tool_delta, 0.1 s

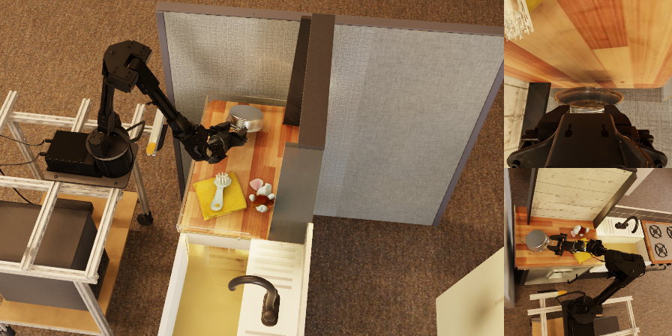R -37 1152 915, 42 50 76, -89 7 45, 36. Camera 1209, 0 82 57, 100 0 0

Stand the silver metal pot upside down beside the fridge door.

R519503502500501505464
